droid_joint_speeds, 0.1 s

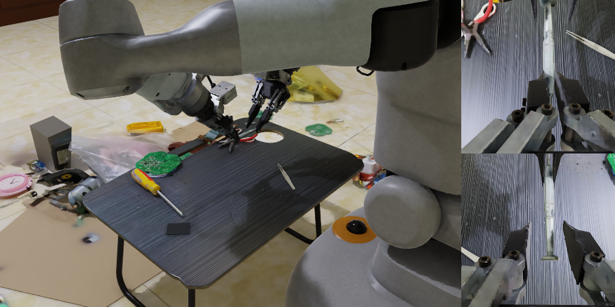R joints -25 51 -10 98 4 -33 -72, 434 -31 120, 0 66 -75, 100 0 -1, 28. L joints -23 -40 78 -96 -52 14 37, 437 26 108, 1 -67 -74, -100 0 0, 8. Camera -274 767 658, 61 -62 -50, -71 -70 0

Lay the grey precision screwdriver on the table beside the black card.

[0.86, -1.03, -1.74, 0.64, 2.66, -0.64, 2.58, 0.70, 0.01, 0.32, 0.09, -0.05, 0.14, -0.19, 0.14, 1.00]
